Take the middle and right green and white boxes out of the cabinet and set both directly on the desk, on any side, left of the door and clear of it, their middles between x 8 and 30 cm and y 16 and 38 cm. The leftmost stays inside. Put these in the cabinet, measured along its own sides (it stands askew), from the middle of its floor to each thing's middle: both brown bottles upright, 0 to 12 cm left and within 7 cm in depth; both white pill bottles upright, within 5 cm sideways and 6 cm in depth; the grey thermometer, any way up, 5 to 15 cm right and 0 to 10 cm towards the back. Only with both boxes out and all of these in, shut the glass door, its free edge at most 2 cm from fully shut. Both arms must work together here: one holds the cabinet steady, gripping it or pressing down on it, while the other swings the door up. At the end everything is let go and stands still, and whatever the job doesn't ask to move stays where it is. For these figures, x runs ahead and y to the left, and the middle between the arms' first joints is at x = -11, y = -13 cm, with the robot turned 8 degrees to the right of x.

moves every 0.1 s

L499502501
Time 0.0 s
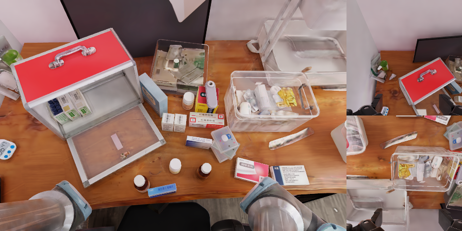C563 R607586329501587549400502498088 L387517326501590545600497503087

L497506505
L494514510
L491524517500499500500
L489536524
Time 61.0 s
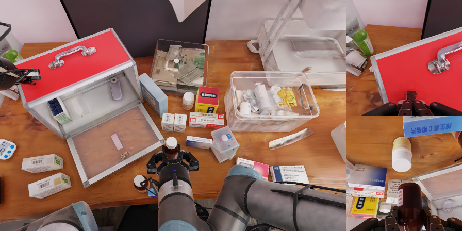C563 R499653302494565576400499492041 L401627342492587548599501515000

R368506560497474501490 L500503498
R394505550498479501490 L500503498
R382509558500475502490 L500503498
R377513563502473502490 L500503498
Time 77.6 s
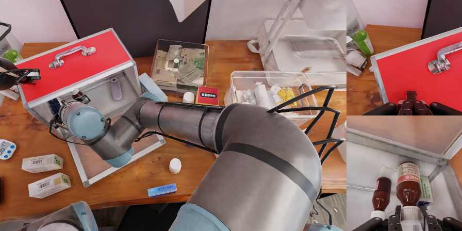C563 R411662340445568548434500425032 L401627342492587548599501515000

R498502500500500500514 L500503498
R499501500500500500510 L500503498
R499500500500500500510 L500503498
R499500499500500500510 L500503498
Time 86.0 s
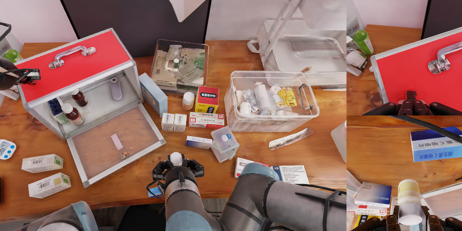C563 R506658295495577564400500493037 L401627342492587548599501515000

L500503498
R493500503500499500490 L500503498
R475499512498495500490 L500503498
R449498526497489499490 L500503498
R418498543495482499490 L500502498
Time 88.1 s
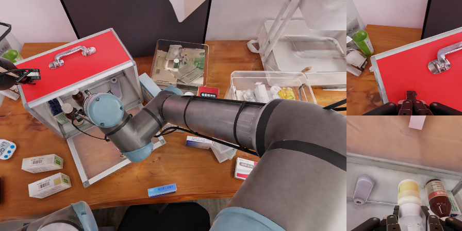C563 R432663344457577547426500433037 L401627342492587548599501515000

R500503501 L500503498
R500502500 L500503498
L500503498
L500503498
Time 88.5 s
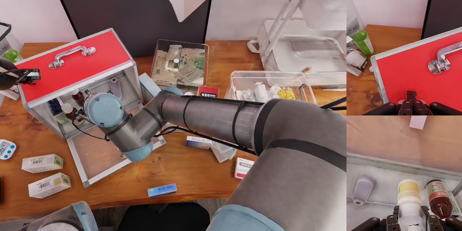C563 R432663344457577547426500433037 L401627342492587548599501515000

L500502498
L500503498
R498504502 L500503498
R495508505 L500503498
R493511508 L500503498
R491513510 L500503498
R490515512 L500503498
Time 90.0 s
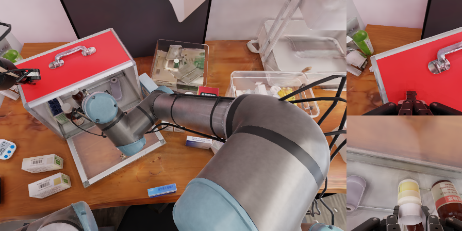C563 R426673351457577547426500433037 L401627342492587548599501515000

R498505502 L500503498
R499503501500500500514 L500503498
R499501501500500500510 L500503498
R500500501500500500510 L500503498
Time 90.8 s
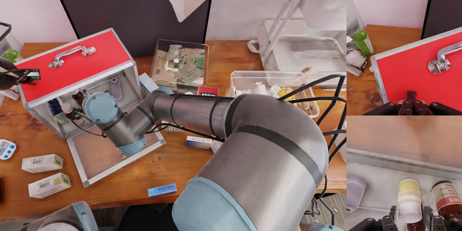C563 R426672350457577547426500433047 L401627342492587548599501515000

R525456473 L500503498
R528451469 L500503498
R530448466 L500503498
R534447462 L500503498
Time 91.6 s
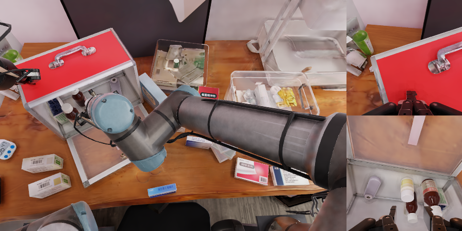C563 R442648334457577547426500433047 L401627342492587548599501515000

R537457459 L500502498
R527470470 L500503498
R518481480 L500503498
R510489488 L500503498
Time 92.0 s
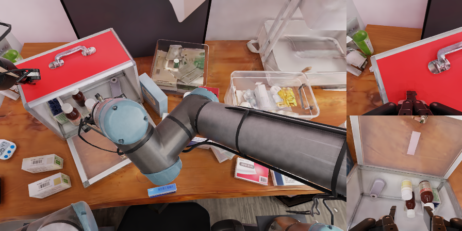C563 R448640326457577547426500433047 L401627342492587548599501515000

R505495493 L500503498
R502497496 L500503498
L500503498
L500503498
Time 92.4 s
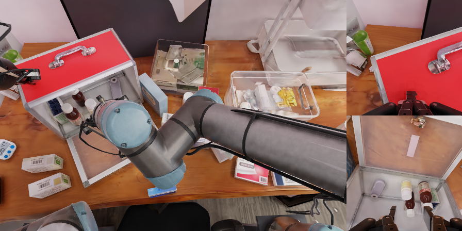C563 R450638324457577547426500433047 L401627342492587548599501515000

R498502502 L500502498
R498502502 L500502498
R499502502 L500503498
R499501502 L500503498
R499501502 L500503498
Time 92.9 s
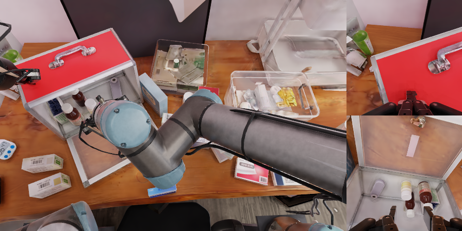C563 R449639324457577547426500433047 L401627342492587548599501515000

L500503498
R501501502 L500503498
R505502504498503500500 L500503498
R509505508496508500500 L500503498
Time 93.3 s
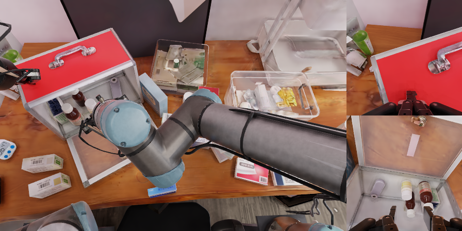C563 R450639325457577547426500433047 L401627342492587548599501515000

R516509513493514500500 L500503498
R522512518491520499500 L500503498
R529516523489527499500 L500502498
R536518527487532499500 L500502498
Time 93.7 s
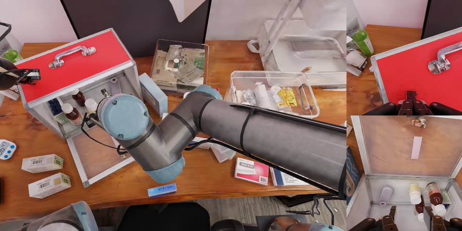C563 R454642329464580548417496445047 L401627342492587548599501515000

R543520530486537499500 L500503498
R549521532486542498500 L500503498
R554520533487545498500 L500503498
R559519532488548497500 L500503498
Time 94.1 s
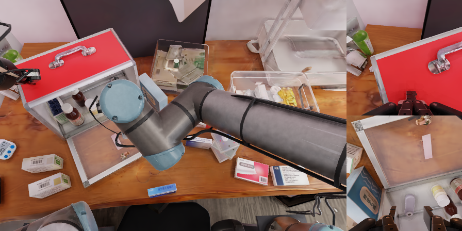C563 R465647337481586547403492476047 L401627342492587548599501515000

R562517531490550497500 L500503498
R565515529492551496500 L500503498
R567512527494552495500 L500502498
R567509525497551495500 L500503498
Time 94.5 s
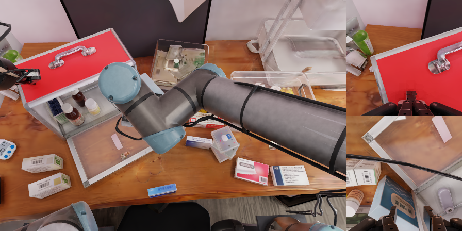C563 R480651344503590543402494518047 L401627342492587548599501515000

R567506523499550494500 L500503498
R565503520501548494500 L500503498
R562501518502545494500 L500503498
R558498515504541494500 L500503498
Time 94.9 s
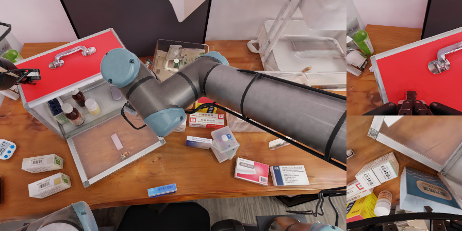C563 R496652349524590537417499556047 L401627342492587548599501515000

R553496513504537493500 L500503498
R548495510505532494500 L500502498
R541495508505527494500 L500503498
R533495506504521495500 L500503498
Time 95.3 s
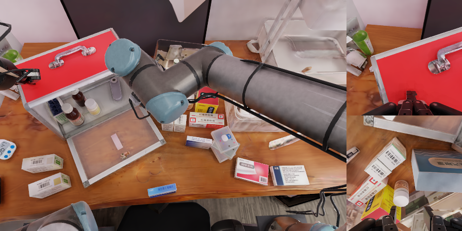C563 R507651352538587532435500576047 L401627342492587548599501515000

R524496504503515496500 L500503498
R515497503502510498500 L500503498
R509498501501506499500 L500503498
R505499500501503499500 L500503498
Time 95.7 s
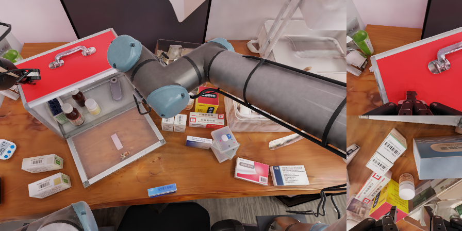C563 R511651352543585530443500582047 L401627342492587548599501515000

R503499500 L500503498
R502499500 L500503498
L500503498
L500503498
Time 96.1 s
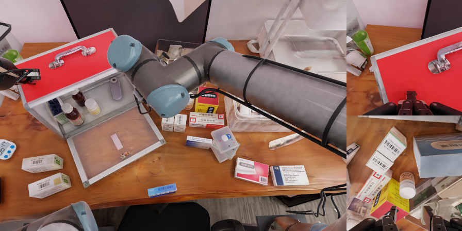C563 R512651352544585530444500583047 L401627342492587548599501515000

L500502498
L500502498
L500503498
R501505500 L500503498
R503511502 L500503498
R504516503 L500503498
R506520504 L500503498
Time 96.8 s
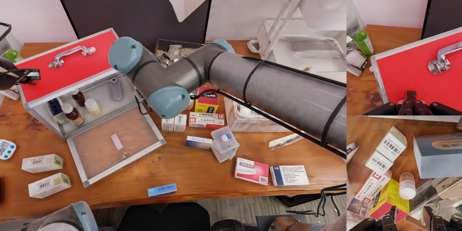C563 R512652353544585530444500583047 L401627342492587548599501515000

R507522504 L500503498
R507523504500499500500 L500503498
R507523504 L500503498
R507524504 L500502498
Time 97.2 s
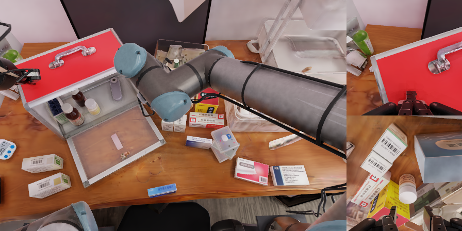C563 R514657354544585530444499583047 L401627342492587548599501515000

R507524505 L500502498
R507524505 L500503498
R508524505499499500500 L500503498
R508523505 L500503498
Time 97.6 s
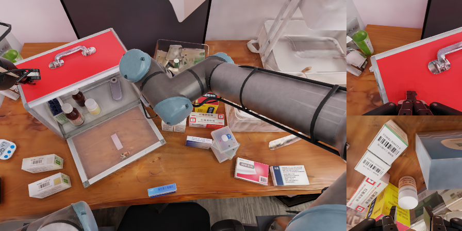C563 R516663355543585530443499582047 L401627342492587548599501515000

R508523504 L500503498
R507523504 L500503498
R507524504 L500503498
R507524504500499500500 L500503498
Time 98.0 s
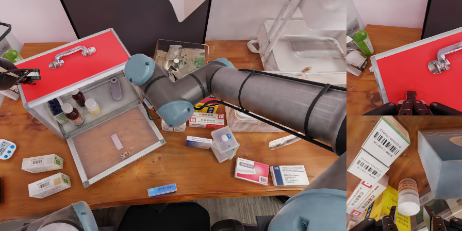C563 R517668356543585530443500582047 L401627342492587548599501515000

R507524504 L500503498
R507523504 L500503498
R506520504 L500502498
R505517503 L500502498
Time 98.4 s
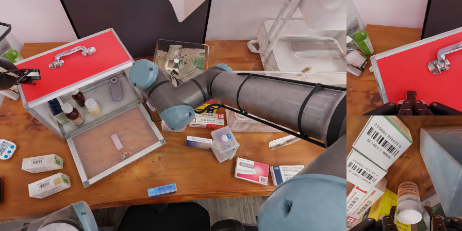C563 R519673357543585531442500582047 L401627342492587548599501515000

R504512502 L500503498
R503508501 L500503498
R502505501500500500460 L500503498
R501503500500500500460 L500503498
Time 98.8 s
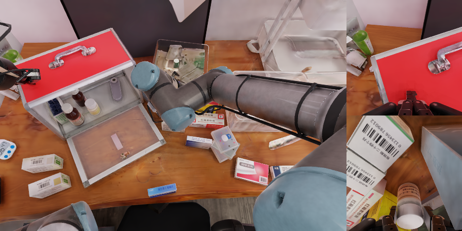C563 R519675357543585531442500582047 L401627342492587548599501515000

R501502500500500500460 L500503498
L500503498
R500501500500500500460 L500503498
R500501500499500500460 L500503498
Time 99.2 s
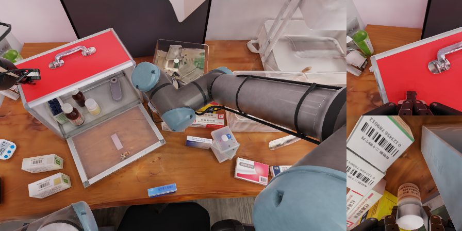C563 R520675358543585531442499581042 L401627342492587548599501515000

R500484499499500500460 L500503498
R499467499 L500502498
R491450491500494500490 L500503498
R482435485501487500490 L500503498
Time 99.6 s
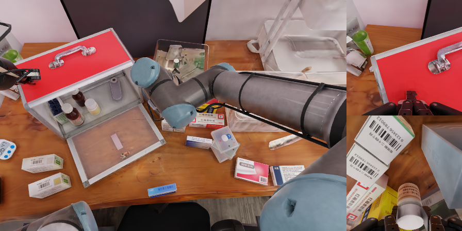C563 R519670357543585531441500581042 L401627342492587548599501515000

R472435476501479500490 L500503498
R464438468500474500490 L500503498
R459442463500470500490 L500503498
R457446460500468500490 L500503498
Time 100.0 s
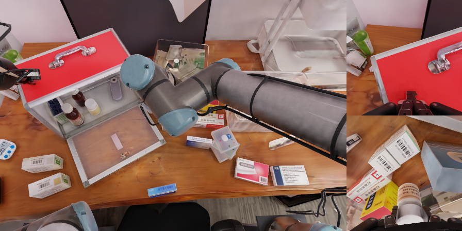C563 R512655351536585539427500568042 L401627342492587548599501515000

R455448459500467501490 L500503498
R455449458500466501490 L500503498
R455449458500466501490 L500503498
R455449457500466500490 L500503498
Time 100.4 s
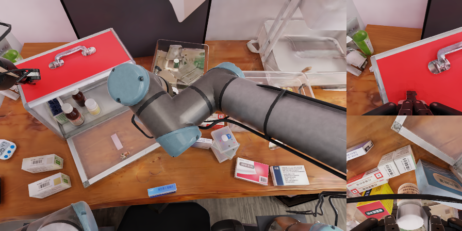C563 R501644341524585547411500545042 L401627342492587548599501515000

R455449457500466500490 L500503498
R454449457501466500490 L500502498
R458454460501469500490 L500503498
R462457464501472501490 L500503498
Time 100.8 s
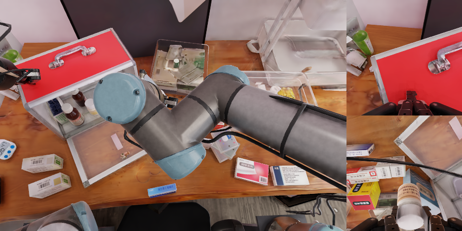C563 R491633332511585552402501519042 L401627342492587548599501515000

R472468474500480501490 L500503498
R481478483500487501490 L500503498
R489486490500493501490 L500503498
R494491494500496500490 L500503498
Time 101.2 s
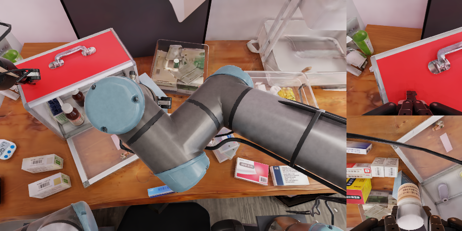C563 R486627327503585552400500506042 L401627342492587548599501515000

R497494496 L500503498
R498495497 L500503498
R498496498 L500502498
R499497499 L500503498
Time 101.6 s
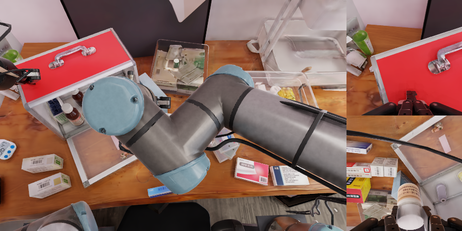C563 R485626326503585553400500504042 L401627342492587548599501515000

L500503498
L500503498
L500503498
R498503502 L500503498
R492509505499496501490 L500503498
R482517511498491501490 L500502498
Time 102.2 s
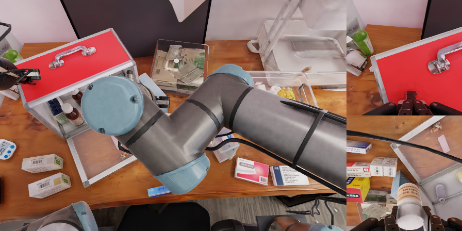C563 R484626326502585553400500503042 L401627342492587548599501515000

R470527518497484502490 L500503498
R460537524496477502490 L500503498
R451545530497471503490 L500503498
R444551534498466503490 L500503498
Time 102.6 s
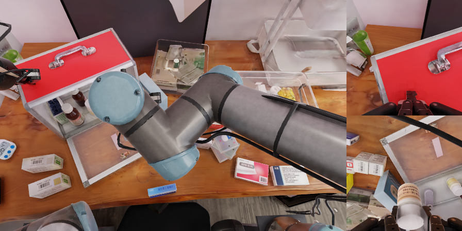C563 R475633331491586549401498486042 L401627342492587548599501515000

R440554538500461504490 L500503498
R439555539502458505490 L500503498
R441554539505457505490 L500503498
R445552537508457506490 L500502498
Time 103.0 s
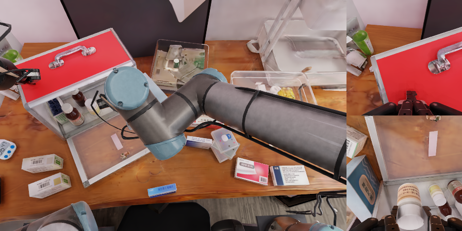C563 R460646340472585544411495454042 L401627342492587548599501515000

R451548534511459506490 L500502498
R457543530512462506490 L500503498
R465537525512466505490 L500503498
R473530520511472504490 L500503498
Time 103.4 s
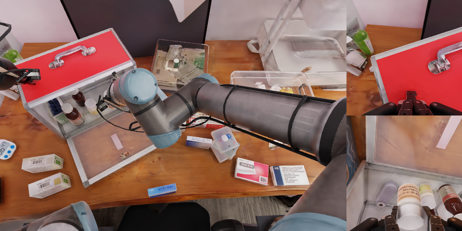C563 R449656348454580539431496428042 L401627342492587548599501515000

R482522515509480503490 L500503498
R489515510506487502490 L500503498
R494509506504493501490 L500503498
R498506504502496501490 L500503498
